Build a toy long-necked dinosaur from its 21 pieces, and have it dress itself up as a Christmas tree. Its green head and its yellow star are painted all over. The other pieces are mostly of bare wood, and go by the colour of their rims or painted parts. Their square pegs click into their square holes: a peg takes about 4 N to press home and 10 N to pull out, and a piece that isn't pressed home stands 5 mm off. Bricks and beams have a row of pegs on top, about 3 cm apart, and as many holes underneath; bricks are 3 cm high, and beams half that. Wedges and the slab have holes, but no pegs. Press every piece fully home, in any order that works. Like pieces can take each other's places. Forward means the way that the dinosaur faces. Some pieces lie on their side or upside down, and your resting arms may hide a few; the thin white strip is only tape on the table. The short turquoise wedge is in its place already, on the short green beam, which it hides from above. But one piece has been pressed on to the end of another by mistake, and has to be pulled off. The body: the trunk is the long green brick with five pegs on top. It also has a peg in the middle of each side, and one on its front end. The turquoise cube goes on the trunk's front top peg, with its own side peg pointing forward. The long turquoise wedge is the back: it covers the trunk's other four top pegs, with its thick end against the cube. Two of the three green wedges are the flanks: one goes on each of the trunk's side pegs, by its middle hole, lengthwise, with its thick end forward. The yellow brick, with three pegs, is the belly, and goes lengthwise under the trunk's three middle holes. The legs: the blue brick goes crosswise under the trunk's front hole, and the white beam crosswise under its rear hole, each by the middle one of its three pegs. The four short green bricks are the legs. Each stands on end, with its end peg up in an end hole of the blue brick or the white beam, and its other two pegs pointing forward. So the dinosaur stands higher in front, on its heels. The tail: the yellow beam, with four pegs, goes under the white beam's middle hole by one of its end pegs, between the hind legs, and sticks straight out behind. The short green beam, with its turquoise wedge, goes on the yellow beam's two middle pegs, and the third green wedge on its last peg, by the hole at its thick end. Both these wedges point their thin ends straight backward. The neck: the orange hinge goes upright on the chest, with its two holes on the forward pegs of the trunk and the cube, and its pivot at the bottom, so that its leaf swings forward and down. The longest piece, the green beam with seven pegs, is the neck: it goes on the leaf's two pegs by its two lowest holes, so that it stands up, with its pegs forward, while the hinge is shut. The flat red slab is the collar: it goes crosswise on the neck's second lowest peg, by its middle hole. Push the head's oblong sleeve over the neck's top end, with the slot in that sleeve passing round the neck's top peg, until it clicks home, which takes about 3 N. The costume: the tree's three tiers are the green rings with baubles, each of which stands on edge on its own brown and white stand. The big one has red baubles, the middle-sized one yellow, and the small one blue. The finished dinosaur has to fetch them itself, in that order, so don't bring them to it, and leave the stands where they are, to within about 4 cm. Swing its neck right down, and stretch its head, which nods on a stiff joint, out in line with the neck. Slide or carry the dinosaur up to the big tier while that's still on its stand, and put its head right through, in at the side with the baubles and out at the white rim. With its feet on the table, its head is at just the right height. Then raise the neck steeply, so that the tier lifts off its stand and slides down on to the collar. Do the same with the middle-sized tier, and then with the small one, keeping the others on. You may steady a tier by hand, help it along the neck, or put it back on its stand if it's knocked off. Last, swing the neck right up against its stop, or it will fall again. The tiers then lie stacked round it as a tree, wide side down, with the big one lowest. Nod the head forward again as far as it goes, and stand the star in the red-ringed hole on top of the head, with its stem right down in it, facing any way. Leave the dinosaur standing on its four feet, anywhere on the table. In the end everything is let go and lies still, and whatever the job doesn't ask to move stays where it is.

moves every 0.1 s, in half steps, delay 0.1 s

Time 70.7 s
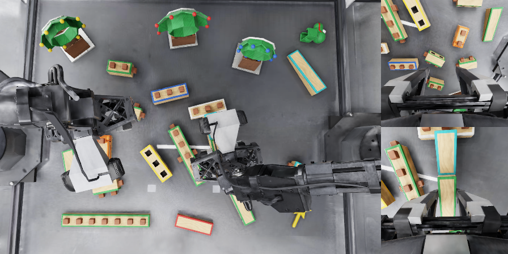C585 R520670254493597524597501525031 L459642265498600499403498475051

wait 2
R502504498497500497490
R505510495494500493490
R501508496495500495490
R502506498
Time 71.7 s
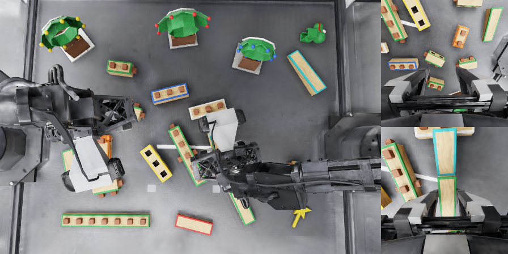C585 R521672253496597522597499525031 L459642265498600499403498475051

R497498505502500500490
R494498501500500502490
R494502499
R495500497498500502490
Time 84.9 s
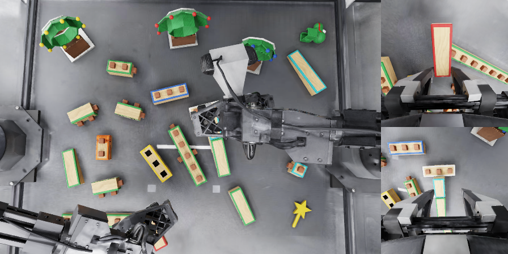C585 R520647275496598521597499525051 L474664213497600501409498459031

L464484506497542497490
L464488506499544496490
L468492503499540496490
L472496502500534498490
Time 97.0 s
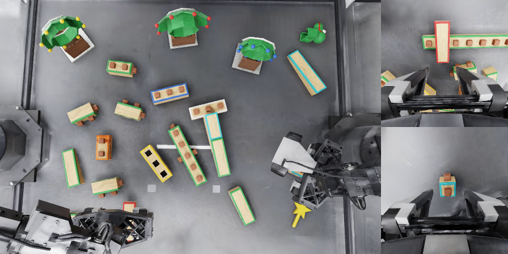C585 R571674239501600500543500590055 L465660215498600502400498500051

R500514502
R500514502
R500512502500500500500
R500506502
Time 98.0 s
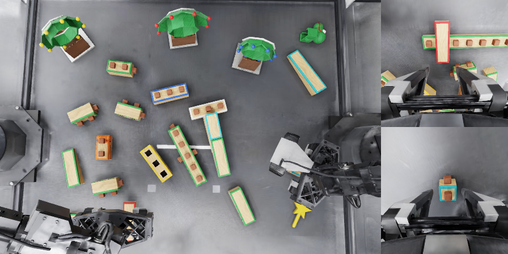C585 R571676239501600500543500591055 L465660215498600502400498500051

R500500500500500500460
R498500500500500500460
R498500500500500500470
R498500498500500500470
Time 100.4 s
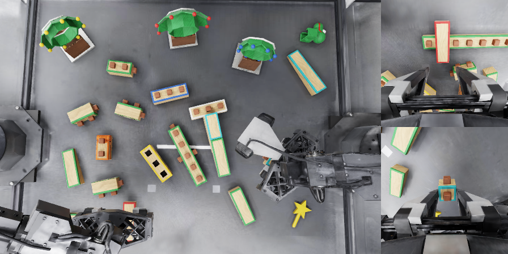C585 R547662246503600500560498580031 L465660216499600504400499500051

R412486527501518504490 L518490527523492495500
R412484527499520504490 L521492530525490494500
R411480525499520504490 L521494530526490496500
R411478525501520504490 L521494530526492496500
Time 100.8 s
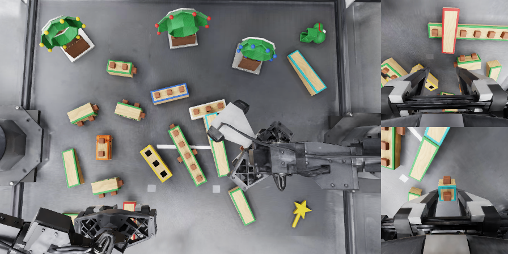C585 R533661251503600499568498573031 L468657221502598518400503494051

R411478522501520504490 L521494532526490496500
R410474520501518504490 L521492530525490494500
R410472520501518506490 L521492530525490494500
R411474522499518506490 L521492530528492496500
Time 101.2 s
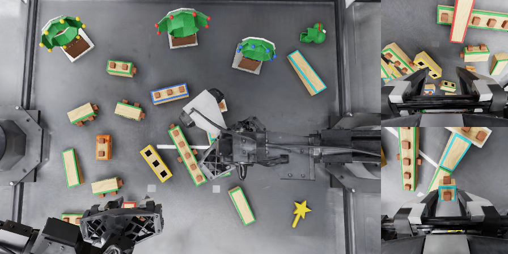C585 R519660255504600499576498565031 L472655226504595532401508489051

R411476524501520506490 L521492532528492496500
R409472524501520506490 L521492532528492496500
R413476523501520506490 L525490538529488494500
R419480522499518506490 L527488537529488494500
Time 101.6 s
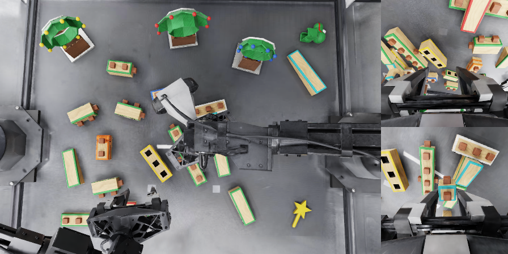C585 R507659258504600499582497557031 L475653230504589545402512486051

R435480520499514506490 L521490530525490494500
R448486515499512506490 L521490532528490496500
R456488514501510506490 L522490534528490496500
R459490511501508506490 L519490533525490494500
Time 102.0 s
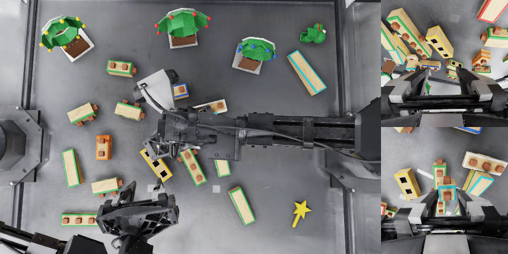C585 R496661262504600499587497550031 L479651236503580561403518482051

R473484508501506506490 L514494519516494497500
R483486506502504508490 L507496513510498498500
R486488503502502508490 L504498507
R488492503502502508490 L501500506
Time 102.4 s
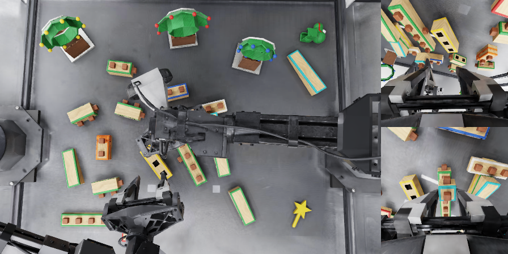C585 R494663263504600499588498548031 L481650238504576565404520482051

R493494504501502506490 L501500506
R494496501 L501500504
R495498503 L501500504
R497494503
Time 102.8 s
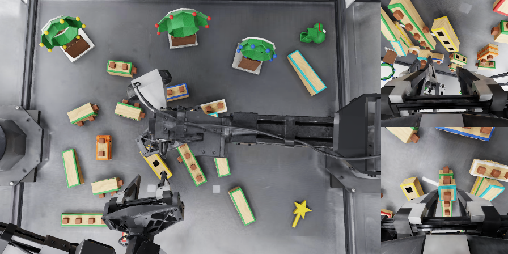C585 R493665263503600499588498548031 L481650238503575566404521482051

R497488503
R498486502
R497484503
R498486502
R498486502
R497484503
R497484503
R498484502
R498486500
R498486502
R499488504
R499488504
R498490502
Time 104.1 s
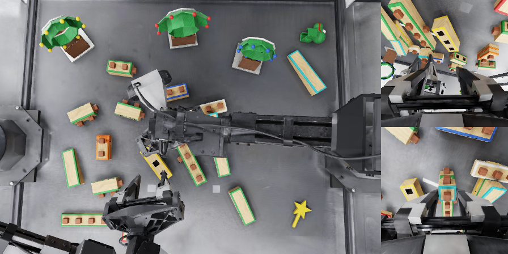C585 R493666263502600499588498548031 L481650238503575567404521482051

R498488502
R498486500
R496482501
R496480501
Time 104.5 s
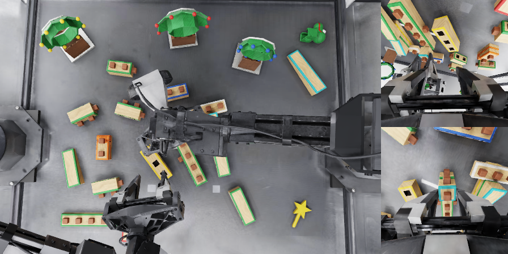C585 R493667263503600499588498547031 L481650238503575567404521482051

R497480503
R498484500
R498484500
R498486500
R496488501
R498494500
hold
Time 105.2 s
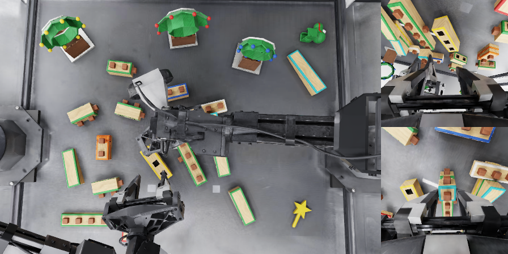C585 R493665263502600499588499547031 L481650238503575567404521482051

R498496500
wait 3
R502506500
R506510499500500498490
R506510499
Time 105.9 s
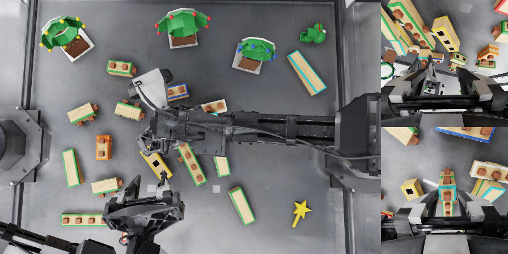C585 R493665263501600499588499547031 L481650238503575567404521482051

R506508501
R504506499
R504508501
R503506503502500498490
R501506504
R497506505502500500490
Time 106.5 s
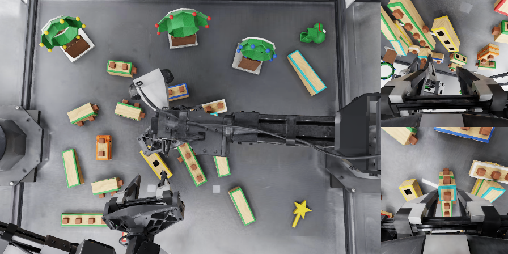C585 R493666264502600499588499547031 L481650238503575567404521482051

R496506501500500500490
R495508497
R499508494496500501490
R503508493496500499490
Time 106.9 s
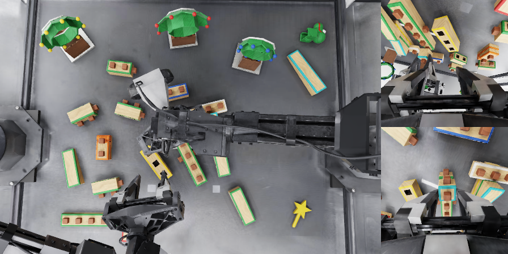C585 R493666264501600499588499547031 L481650238503575567404521482051

R503510497497500497490
R505508503501500496490
R504516501
R502522502
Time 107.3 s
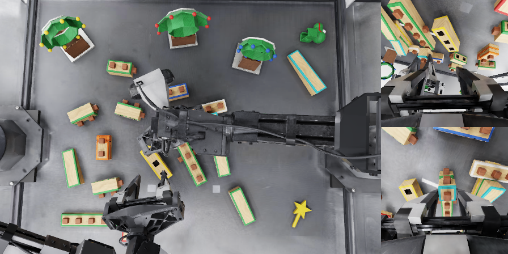C585 R493666263502600499588499547031 L481650238503575567404521482051

R502522502
R506526499
R508532500
R510536498499500494490
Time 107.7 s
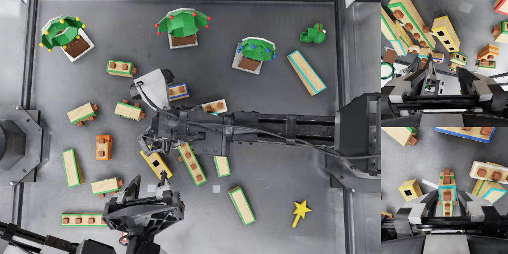C585 R493667264501600499588500547031 L481650238503575567404521482051

R508536498498500492490
R510538498498500490490
R514540497500500490490
R516542499500500490490
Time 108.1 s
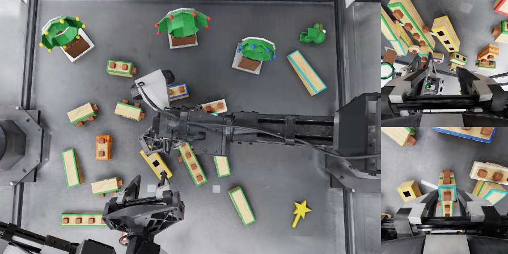C585 R493668264501600499588500547031 L481650238503575567404521482051

R518548498499500488490
R520550498499500486490
R522552497499500486490
R500500500500500500490
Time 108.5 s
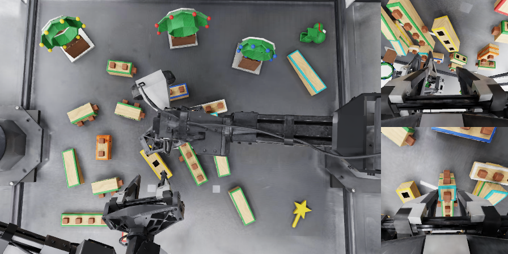C585 R494668264502600499589499546031 L481650238503575567404521482051

R500500500
R503506497
R502506500
R502502500
R502500498
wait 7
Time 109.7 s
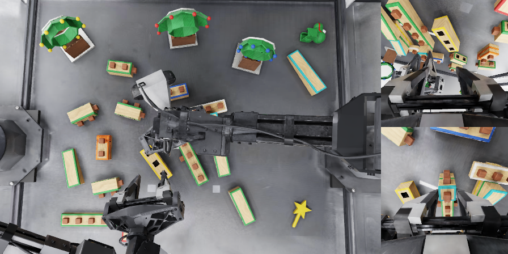C585 R494668264502600499589498547031 L481650238503575567404521482051

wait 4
R502502500500500500522 L504506499485492497500
R500502500500500500522 L506510499472486496500
R500500500500500500518 L511510504464480494500
L513504505459476492500
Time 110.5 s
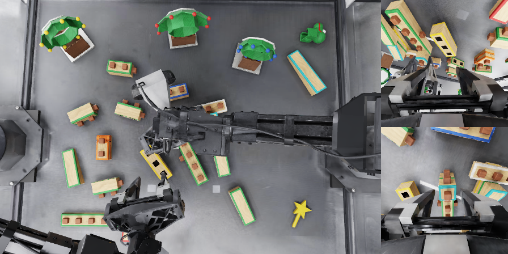C585 R494668264502600499589499546050 L480653237500580560405518476051

R500474498 L515498503459476491500
R502452498 L518494498459478489500
R505432505 L516496497459480489500
R508422510 L514500497457482491500
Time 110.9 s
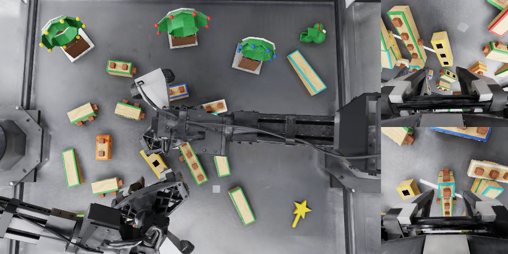C585 R494665264503600499589497546051 L482656238496592540410514459051

R519422522 L510504500459482492500
R529424537 L509506502462482494500
R524442534 L506500499472486494500
R532448536 L508498498476488493500
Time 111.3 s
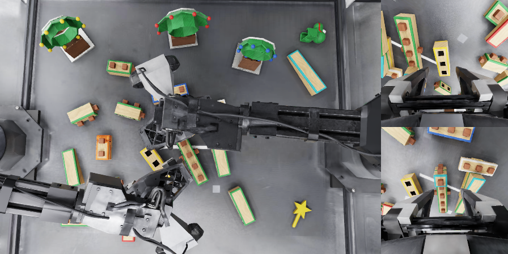C585 R498651268502600499589498546051 L483659238495598517416505446051

R541448536 L507500496476488493500
R547448539 L510500500476488493500
R551450546 L509512502482490492500
R553454546 L509522502486492493500
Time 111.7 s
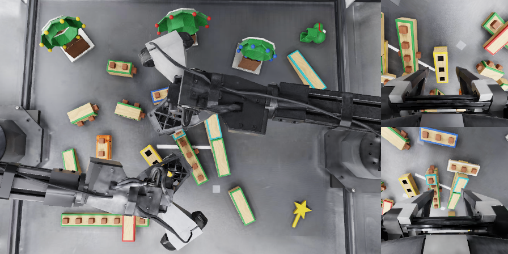C585 R504642275501600499589499546051 L484662237497600505419500441051

R550458542 L506526501489496494500
R535472527 L504520499491496496500
R529478522 L500514502
R526480517 L500508502
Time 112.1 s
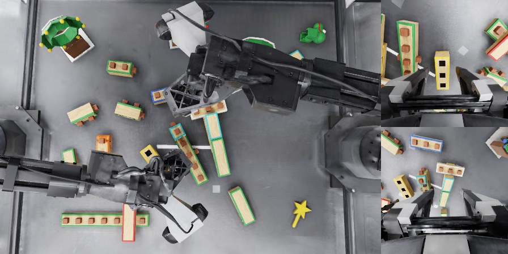C585 R510635281501600500589499546051 L485665237500600500421500439051

R526482517 L500506502
R525486519 L501502504
R522488516 L501502504
R519492512
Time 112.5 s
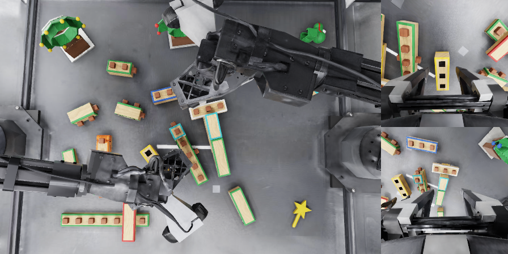C585 R513632284501600500589499546051 L485665237500600500421500439051

R517492511 L501502504
R516496509 L500502500
R515494511
R512496510
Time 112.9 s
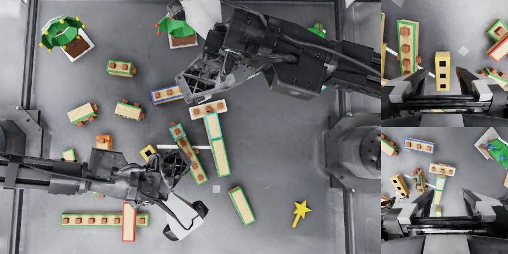C585 R515630286501600500589499546051 L485665237500600499421499439051

R511498506
R507500503
R506502501
R504504501
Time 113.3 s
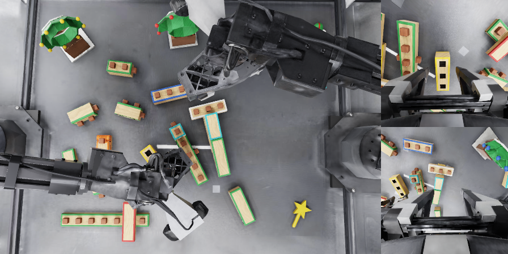C585 R516629286501600500589499546051 L485665237500600499421499439051

R504502501
R504502499
R504502499
hold
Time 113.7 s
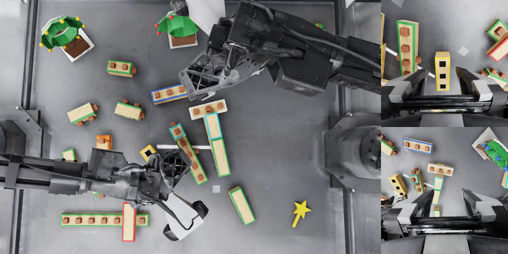C585 R516630286501600499589499546051 L485665237499600499421499439051

hold
hold
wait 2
L500508500
L500516500
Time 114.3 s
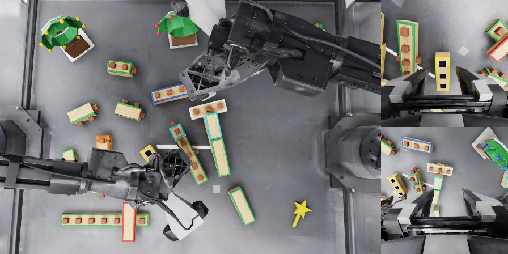C585 R516630286502600499589499546051 L485666237499600499421499439051

L500520500
L500520502
L500514500
L500514500
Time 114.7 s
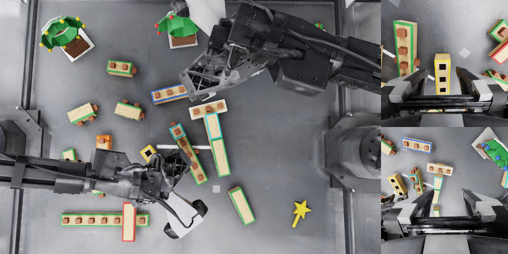C585 R516630286502600499589499546051 L485669237499600499421499439051

L500514498
L502512500
L500514500
L500514502
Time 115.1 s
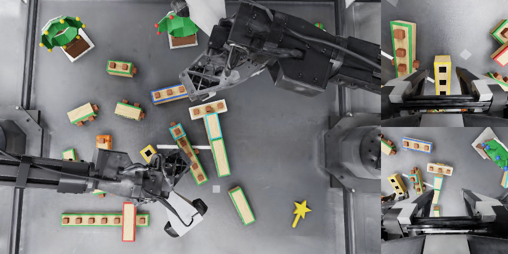C585 R516630286502600499589499546051 L485671237499600499421499439051

L498514500
L500508500
hold
hold
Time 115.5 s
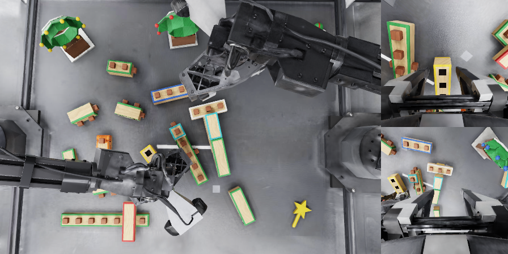C585 R516630286502600499589499546051 L485673237499600499421499439051

hold
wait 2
L500500500500502500460
L500500500500500502460
L500500500500500500462
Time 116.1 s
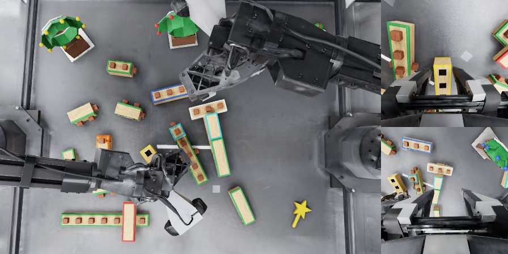C585 R516630286502600499589499546051 L485673237499600499421499439031

L500500500500500500470
L500500500500500500470
L500500500500500500470
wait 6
L500474500
L500446500
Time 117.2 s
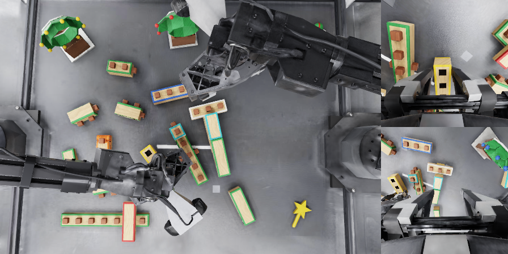C585 R516630286502600499589499546051 L485673237499600499421498439031

L497432497507504496490
L502420491516506488490
R482500483496488509500 L498428482525510482490
R466500465490478519500 L494438473530514479490
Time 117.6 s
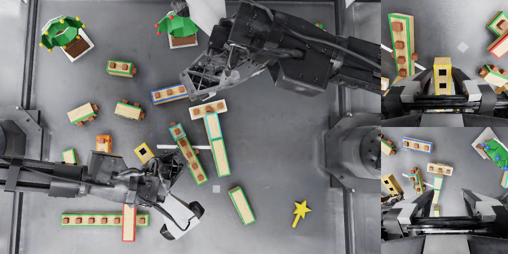C585 R516630286501600499588500547051 L483666238498600506420502440031

R456498450485472526500 L490446472534516476490
R453496445486470528500 L486452474533516474490
R452498441486470528500 L487456476535516474490
R450498439486468530500 L487458476535518474490
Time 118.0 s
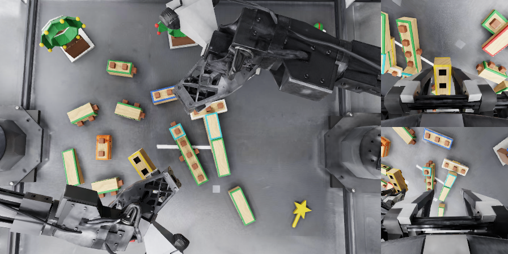C585 R508629278486598489577518561051 L480658233513595528417526450031

R452498439484468530500 L485462477538518475490
R452496441484468528500 L483462477538516475490
R452496441484468528500 L483462477538516475490
R450496439484468528500 L485462479538516477490
